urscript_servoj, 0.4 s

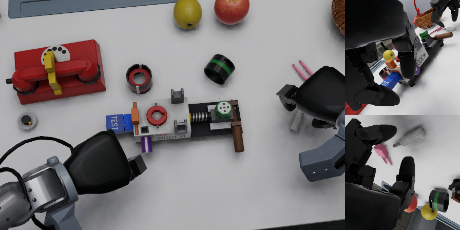R joints -30 -54 45 38 -49 -30 -23, 304 -235 36, 15 -9 -98, 64 77 2, 38, tips 3 59 129, 2 105 124, -41 42 60. L joints -26 76 -61 -18 58 -10 24, 215 118 75, 31 2 -95, -11 99 -2, 28, tips 5 -65 119, 1 -107 125, -40 -49 61. Camera 54 30 776, 34 -3 -94, -8 -100 0
servoj([-0.5246, -0.9449, 0.7833, 0.6709, -0.8636, -0.5273, -0.4075]) # right
rq_move(154) # right
set_thumb([0.003, 0.059, 0.129]) # right
set_index([0.002, 0.105, 0.124]) # right
set_middle([-0.041, 0.042, 0.060]) # right
servoj([-0.4551, 1.3220, -1.0699, -0.3147, 1.0046, -0.1810, 0.4263]) # left
rq_move(180) # left
set_thumb([0.005, -0.065, 0.119]) # left
set_index([0.001, -0.107, 0.125]) # left
set_middle([-0.040, -0.049, 0.061]) # left

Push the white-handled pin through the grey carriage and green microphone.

servoj([-0.5321, -0.9251, 0.7946, 0.7066, -0.8793, -0.5301, -0.4321]) # right
rq_move(189) # right
rq_move(163) # left
set_index([0.002, -0.106, 0.125]) # left
